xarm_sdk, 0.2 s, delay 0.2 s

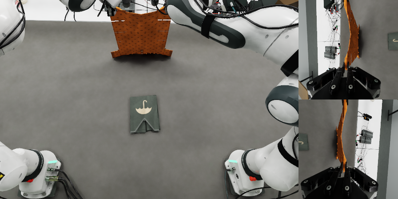R 641 -92 448, 44 11 -89, 90 3 44, 11. L 632 140 444, 45 -6 -89, -89 -6 -44, 12. Camera -49 4 1023, 39 -3 -92, -1 -100 3
right.set_servo_cartesian([640.5, -92.3, 447.7, 153.7, -4.8, 94.4])
right.set_gripper_position(108)
left.set_servo_cartesian([632.1, 139.5, 443.5, -153.5, -4.8, -88.5])
left.set_gripper_position(111)

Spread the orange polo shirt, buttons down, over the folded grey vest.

right.set_servo_cartesian([602.2, -91.6, 426.1, 156.9, -4.8, 95.6])
right.set_gripper_position(2)
left.set_servo_cartesian([590.8, 137.5, 423.4, -157.0, -4.5, -88.4])
left.set_gripper_position(3)
